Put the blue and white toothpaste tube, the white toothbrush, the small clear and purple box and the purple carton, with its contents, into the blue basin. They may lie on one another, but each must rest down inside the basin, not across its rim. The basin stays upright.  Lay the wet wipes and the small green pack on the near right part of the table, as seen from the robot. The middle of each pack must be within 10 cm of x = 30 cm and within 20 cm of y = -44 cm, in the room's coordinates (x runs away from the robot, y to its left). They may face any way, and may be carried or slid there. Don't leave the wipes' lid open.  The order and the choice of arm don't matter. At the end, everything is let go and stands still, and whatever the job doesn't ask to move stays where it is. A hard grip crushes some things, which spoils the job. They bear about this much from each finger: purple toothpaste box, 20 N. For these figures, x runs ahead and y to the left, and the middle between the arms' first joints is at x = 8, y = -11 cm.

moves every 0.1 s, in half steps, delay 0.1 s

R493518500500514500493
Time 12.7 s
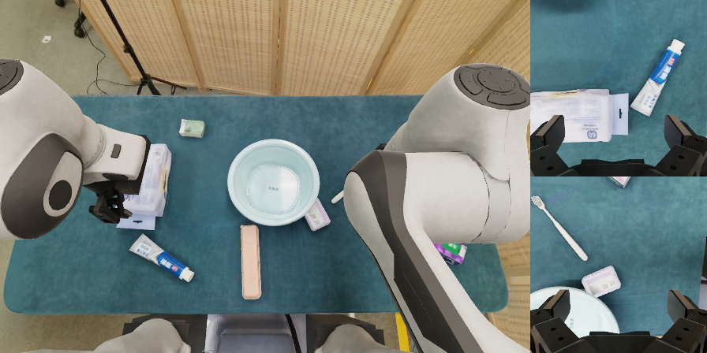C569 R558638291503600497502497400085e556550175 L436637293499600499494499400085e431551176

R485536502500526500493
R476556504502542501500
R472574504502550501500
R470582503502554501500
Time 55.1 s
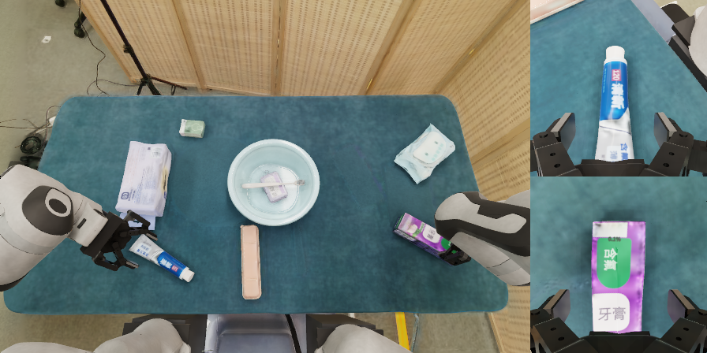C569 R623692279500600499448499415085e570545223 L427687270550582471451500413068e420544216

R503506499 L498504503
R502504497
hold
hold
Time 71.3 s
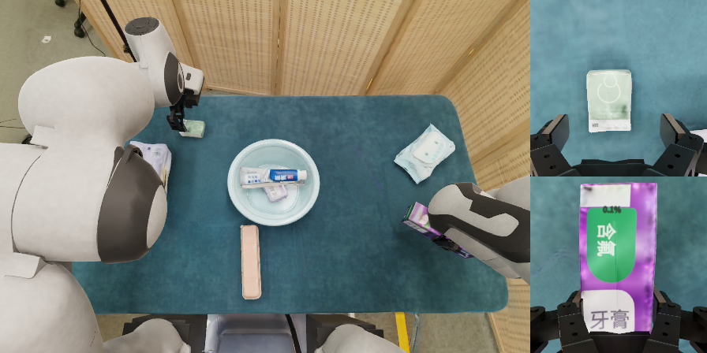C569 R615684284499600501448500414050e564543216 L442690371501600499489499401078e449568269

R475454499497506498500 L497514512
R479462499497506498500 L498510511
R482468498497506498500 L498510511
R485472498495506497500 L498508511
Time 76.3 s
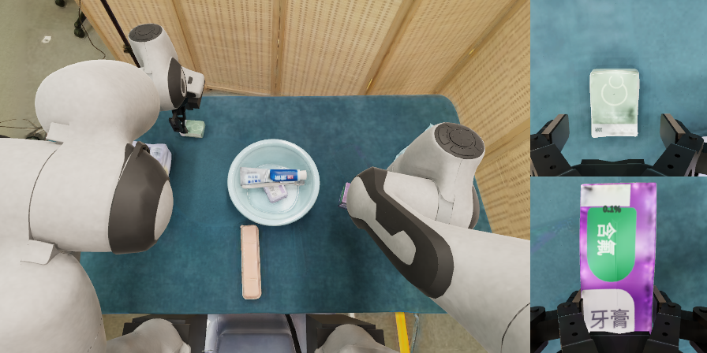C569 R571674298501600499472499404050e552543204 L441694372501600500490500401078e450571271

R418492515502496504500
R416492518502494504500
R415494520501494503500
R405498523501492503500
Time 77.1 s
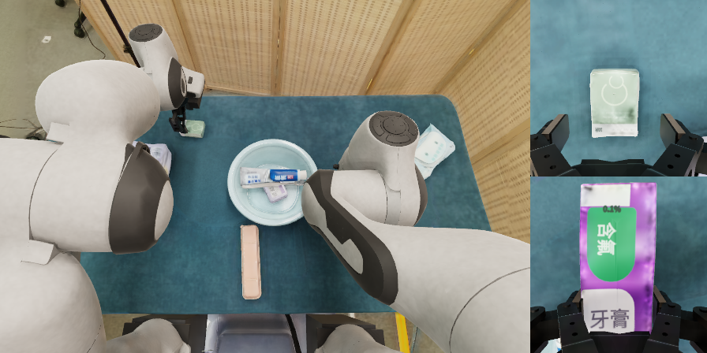C569 R549673304502600500487501401050e551543206 L441694372501600500490500400078e450571271

R421500521498496503500
R415500523498496503500
R412502523498494503500
R404502525498492503500
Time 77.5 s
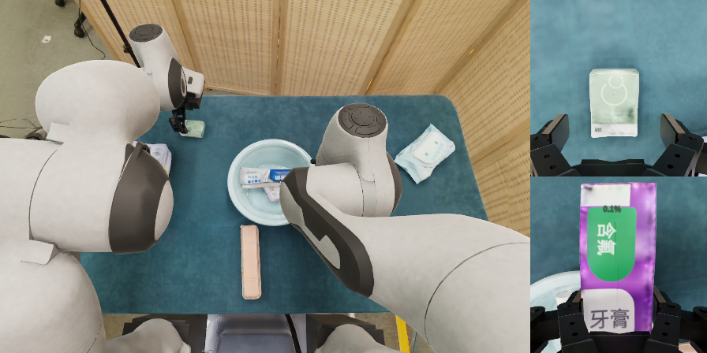C569 R538672307502600501494501400050e551543211 L441694372501600500490500400078e450571271

R422502520498494503500
R420502519498494503500
R418502522497494501500
R407502525497492501500
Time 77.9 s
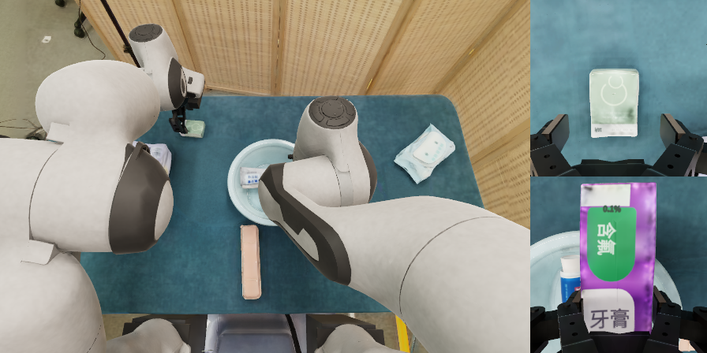C569 R526672310500600501501501400050e550543216 L441694372501600500490500400078e450571271

R425502519497494501500
R430524518497494501500
R443542516498496499500
R448554515498498499500
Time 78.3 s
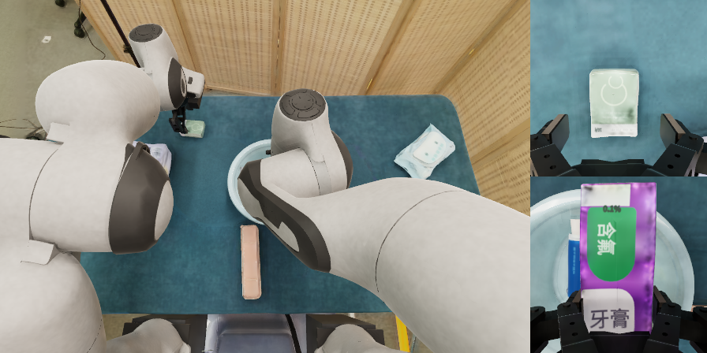C569 R515673313500600500507500400050e549544222 L441694372501600500490500400078e450571271

R459546512
R470546510
R480542509
R489540507503506502500
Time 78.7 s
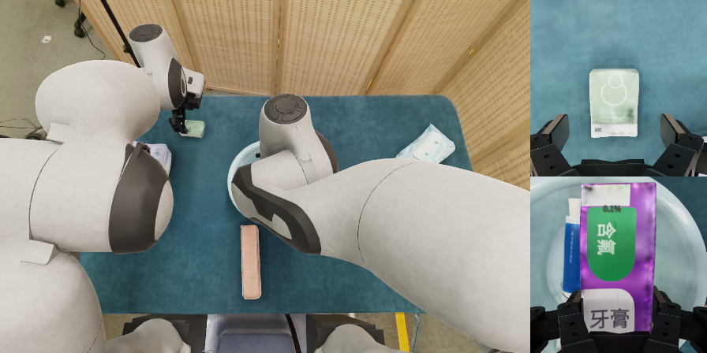C569 R511680314501600498510498401050e549546230 L441694372501600500490500400078e450571271

R490536505503506502500
R492532505503506502500
R494522506504506500500
R497520505504506500500
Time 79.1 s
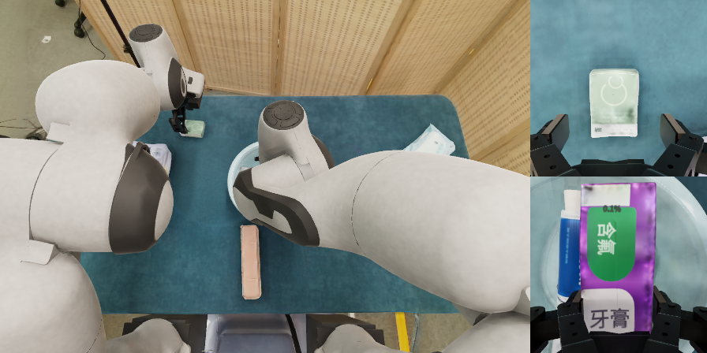C569 R510685314500600498510498401050e549547235 L441694372501600500490500400078e450571271

R497518505504506500500
R497520505504506500500
R495522504504506500500
R496518502504506500500
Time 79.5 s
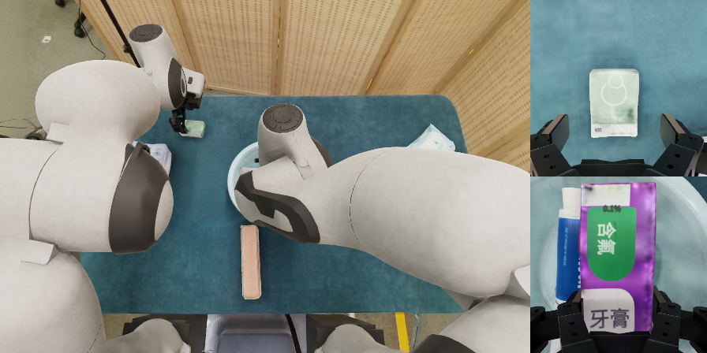C569 R510687315500600498510498401050e549548237 L441694372501600500490500400078e450571271

R496514502503506502500
R496508502503506502500
R495506504504506500500
R497504505504506500500
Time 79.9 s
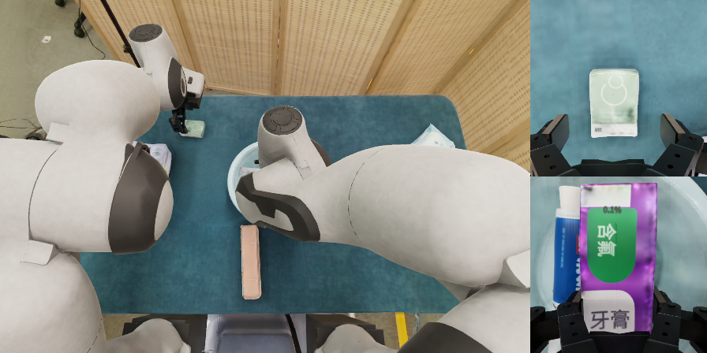C569 R510688315500600498510498401050e549548238 L441694372501600500490500400078e450570271

R497504505504506500500
R496504502502504501513
R497502501502502501513
R499502497500502500509
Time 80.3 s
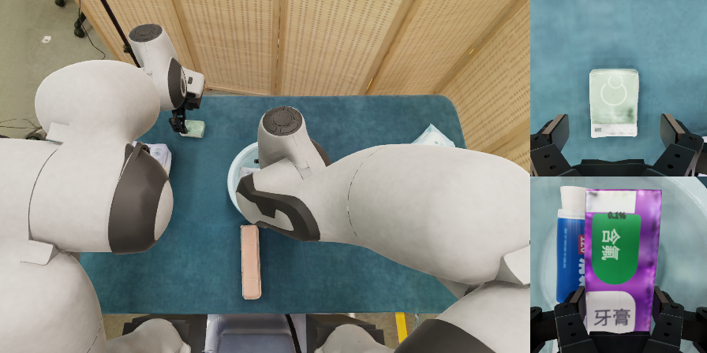C569 R509689315500600499508499400058e549548239 L441694372501600500490500400078e450570271

R500502496
R500502496
R500502496
R500502496
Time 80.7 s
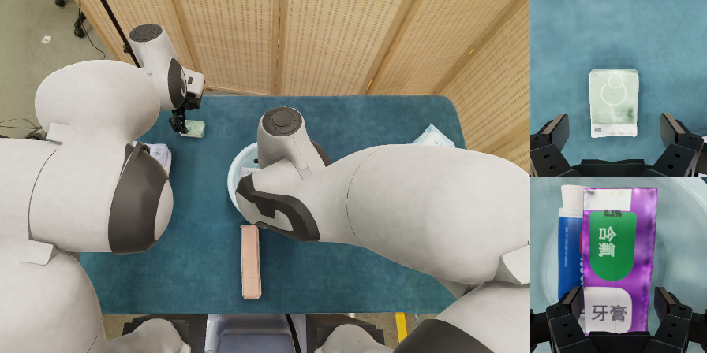C569 R509689316500600500507500400063e549548239 L441694372501600500490500400078e450570271

R502502497
R502502497
hold
hold
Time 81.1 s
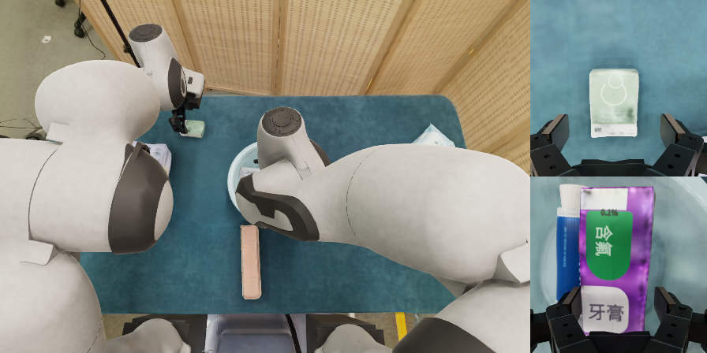C569 R509689315500600499507499400063e549548239 L441694372501600500490500400078e450570271

hold
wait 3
R501476498
R501454498
R512414503500500500520
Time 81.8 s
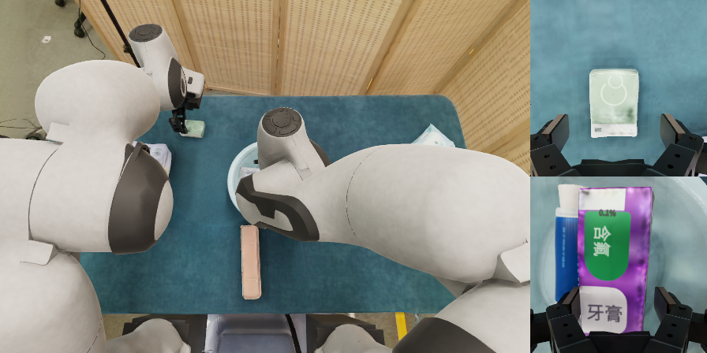C569 R509689315500600499507499400063e549548238 L441694372501600500490500400078e450570271

R519380507500502500520
R545390519500508500516
R567414525499518497508
R585448530497524498500
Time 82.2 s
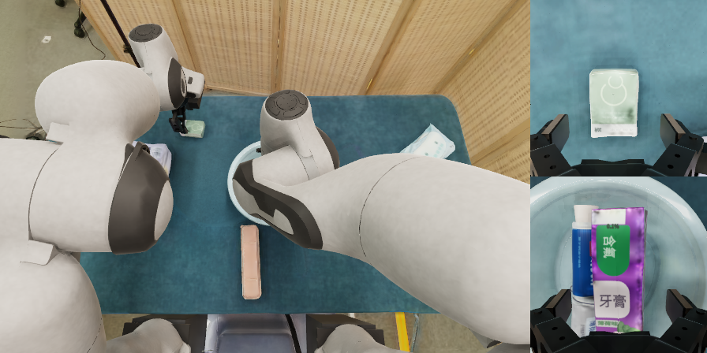C569 R513677317501600500503500400083e549546230 L441694372501600500490500400078e450570271

R567476521496518500500
R565490524494522501500
R566494527494524501500
R573494534494526501500
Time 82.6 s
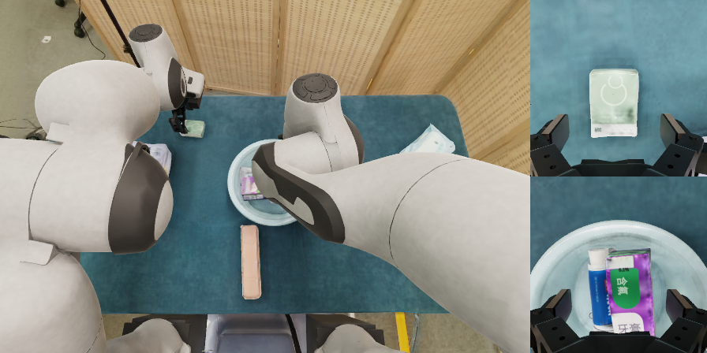C569 R525673321503600499492500400083e551545226 L441694372501600500490500400078e450570271

R561494531496522500500
R565496536494522499500
R568498538494524499500
R578498541494528499500
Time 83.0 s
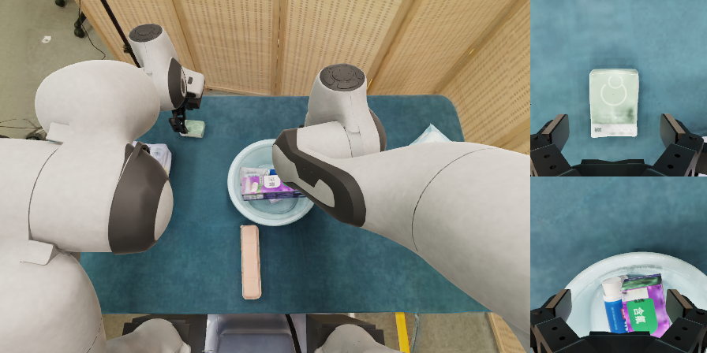C569 R536672324503600498479498402083e553545228 L441694372501600500490500400078e450570271

R564500537494522499500
R568500538494524499500
R570500539495524497500
R579498544495528497500
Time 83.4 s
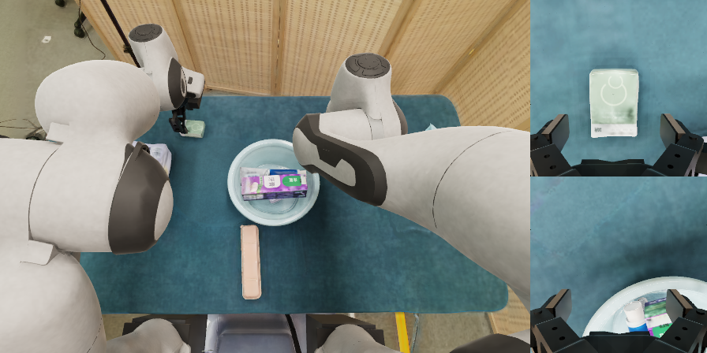C569 R547672329504600496467497406083e555546231 L441694372501600500490500400078e450570271

R566498538495522497500
R569498541494522499500
R571500542494524499500
R580500545494528499500
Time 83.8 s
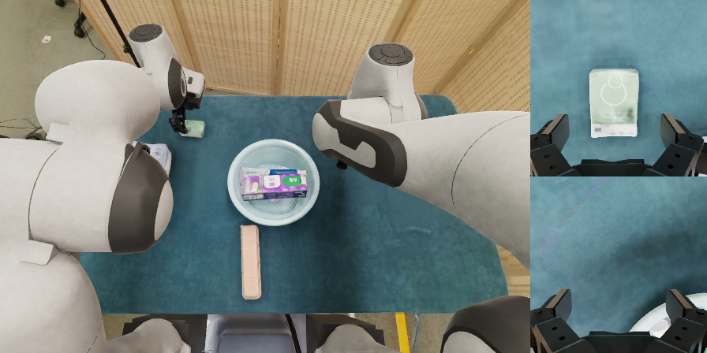C569 R558672333505600494455497411083e558547235 L441694372501600500490500400078e450570271

R567500540496522500500
R569500541494524499500
R573500541494524499500
R580500545495528497500
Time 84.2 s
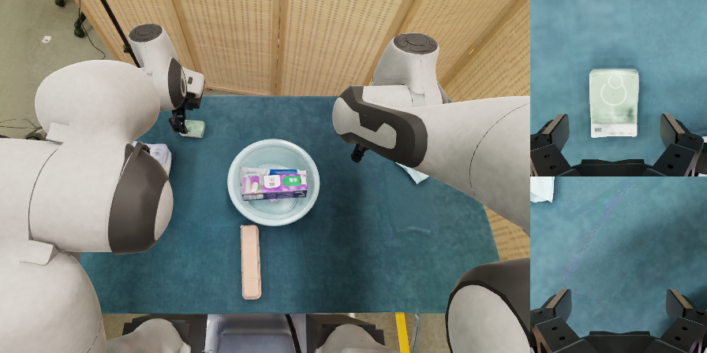C569 R569672337505600492444496417083e561549240 L441694372501600500490500400078e450570271

R566500541497522498500
R571502542494522499500
R572502543494524499500
R582500546494528499500
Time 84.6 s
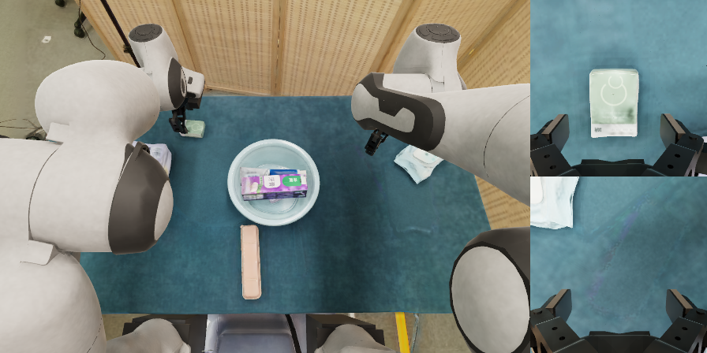C569 R580672342506599490434496425083e564551244 L441694372501600500490500400078e450570271

R569500541496522500500
R572502543496524500500
R576502545494524499500
R584500547494528499500
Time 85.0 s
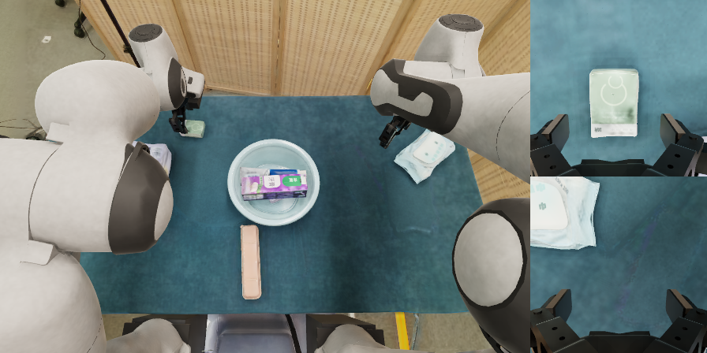C569 R591672346505599489425496434083e568554249 L441694372501600500490500400078e450570271

R570500543496522500500
R574502544496524500500
R576502545496524500500
R583502549494528499500
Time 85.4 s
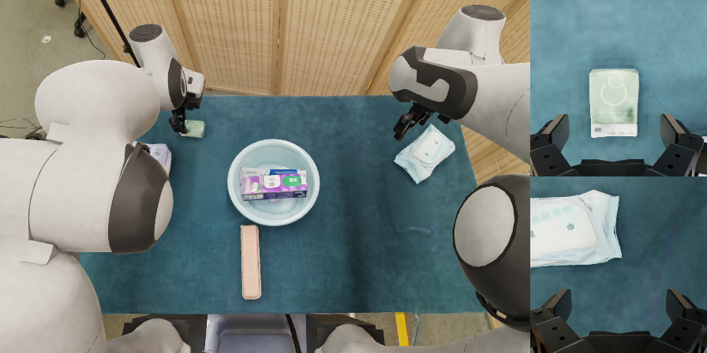C569 R603672351505599487417497444083e571558255 L441694372501600500490500400078e450570271

R570502543496522500500
R573502545496524500500
R575502547496524500500e524554555
R583502549496528500500e528562557
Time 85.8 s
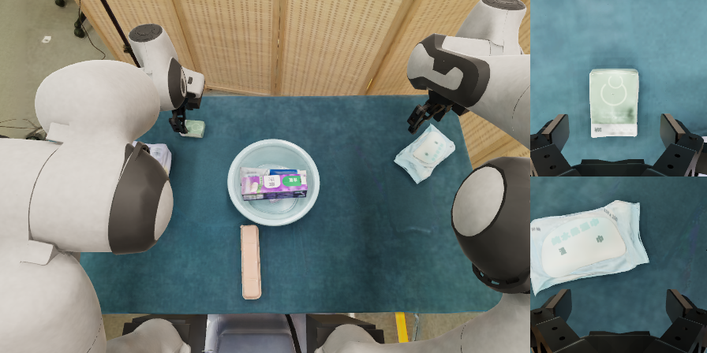C569 R614672355506599484411498455083e575563260 L441694372501600500490500400078e450570271

R567502544497522501500
R565514547496526502500
R561522550498528503500
R563526551498530503500
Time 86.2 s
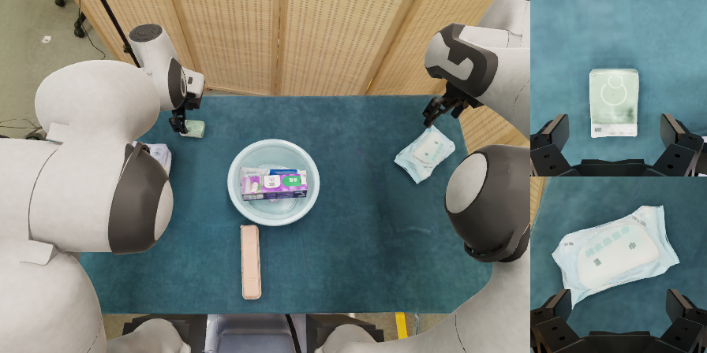C569 R626672359506598482406500466083e578569266 L441694372501600500490500400078e450570271

R551524543498524503500
R539532536498522503500
R526536530500520504500
R516536527500520504500
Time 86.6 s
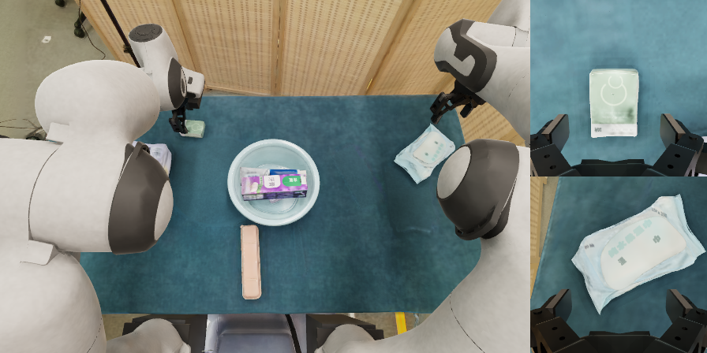C569 R634676363506598480402501478083e582577271 L441694372501600500490500400078e450570271

R511532524499518506500
R509526520500516507500
R507516519501512506500
R505514515501510506500
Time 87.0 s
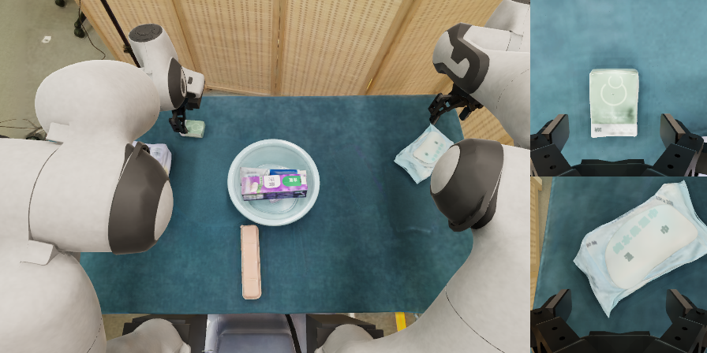C569 R636681364505598479401502486083e583582274 L441694372501600500490500400078e450570271

R502514513501508506500
R498516511500508507500
R499518509500508507500
R499516509500508507500
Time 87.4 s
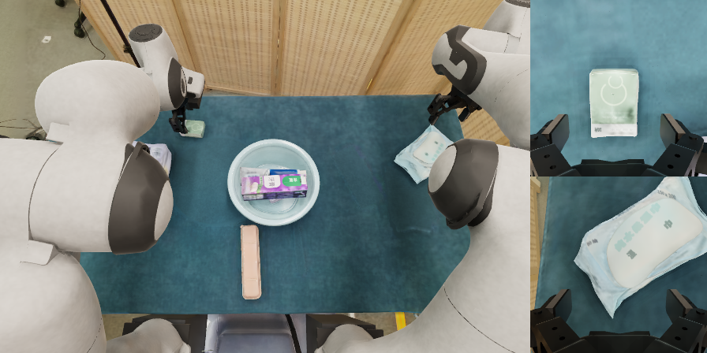C569 R636683365505597478401502489083e584584275 L441694372501600500490500400078e450570271

R499510509501506506500
R499504509503504507500
R498500511503504507500
R498500511503502507500
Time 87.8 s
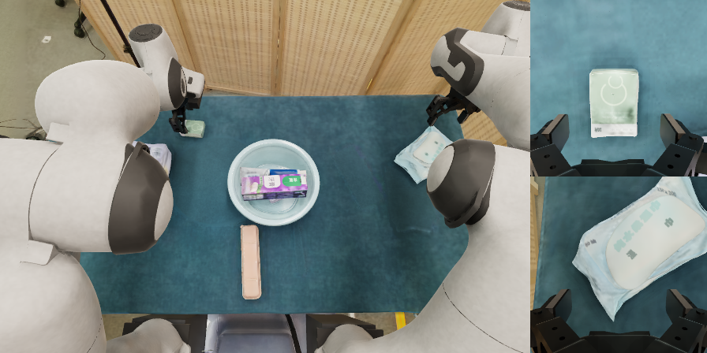C569 R637685365504597478400502491083e584585276 L441694372501600500490500400078e450570271

R498500511503502507500
R499500506501502506500
R500502504
hold
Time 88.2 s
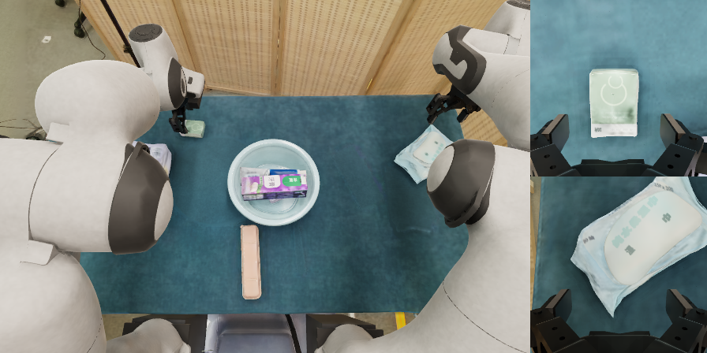C569 R636684366502598479400501493083e585586276 L441694372501600500490500400078e450570271

hold
hold
hold
hold
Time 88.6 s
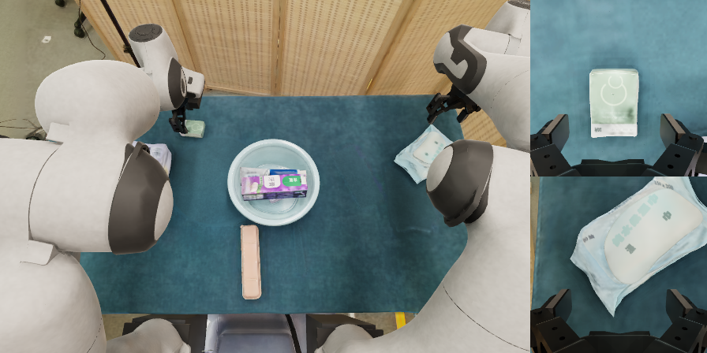C569 R637685366502598479400500493083e585587277 L441694372501600500490500400078e450570271

hold
hold
hold
hold
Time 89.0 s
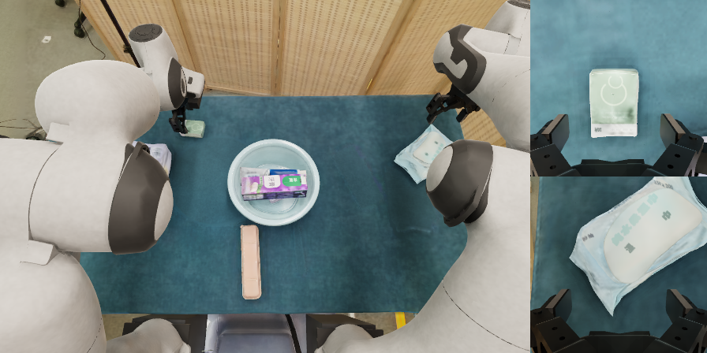C569 R636685366501598479400500492083e585587277 L441694372501600500490500400078e450570271

hold
R505514508500494500500
R508528517500490500500
R511556524500490500500
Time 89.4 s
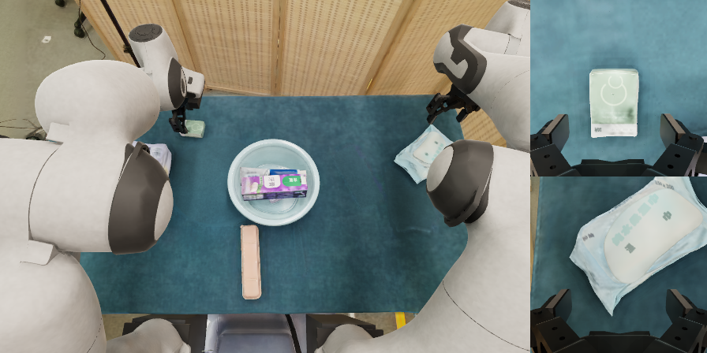C569 R636685367501598479400499491083e585588277 L441694372501600500490500401078e450570271

R513582525500490500500
R512582522501494498500
R513590517
R511592516
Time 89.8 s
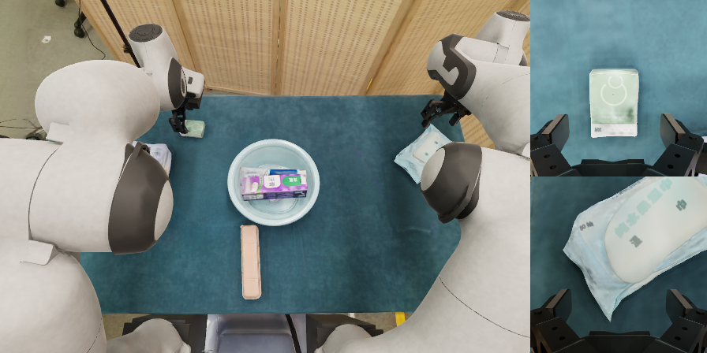C569 R637695368500597477401497487083e587594279 L441694372501600500490500401078e450570271

R504570498
R494550482
R486528458
R480518433
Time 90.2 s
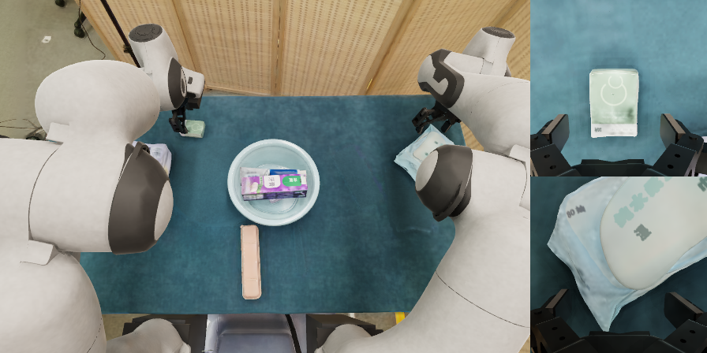C569 R636704368500598478401497486083e587597281 L441694372501600500490500401078e450570271

R471508407
R464498388
R461492389
R458488382
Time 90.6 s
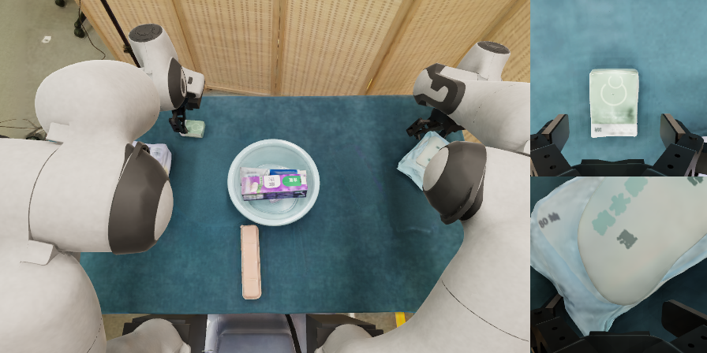C569 R633707360500598480401497486083e586590278 L441694372501600500490500401078e450570271

R457488379499498494500
R460488386499498494500
R457488384499498494500
R455488383500500493500
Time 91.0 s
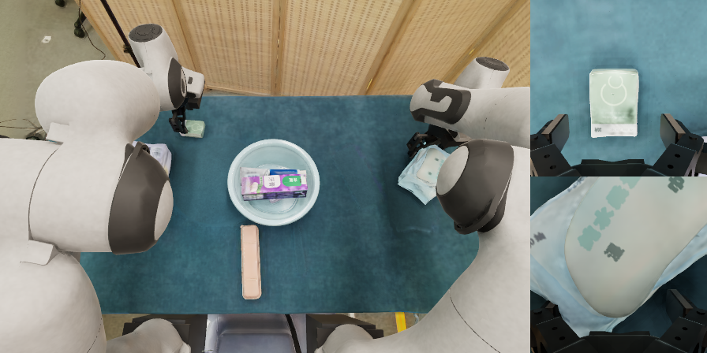C569 R628707348499598479401496486083e584579272 L441694372501600500490500401078e450570271

R456488385500500493500
R455486383500500493500
R455486380500500493500
R455486383503500492500
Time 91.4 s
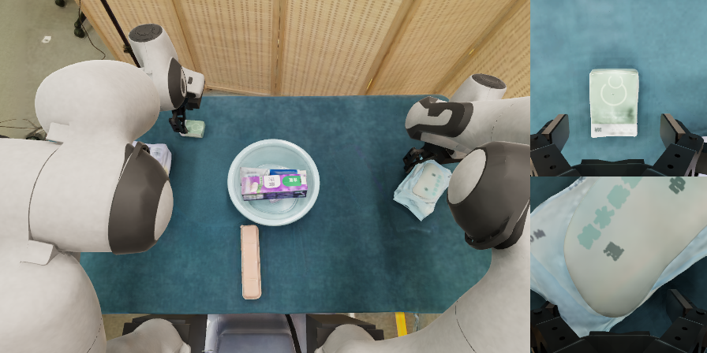C569 R623707335499598478401496485083e581571267 L441694372501600500490500401078e450570271

R454486382503502492500
R452486381503502492500
R453486383501502494500
R453486383501504494500
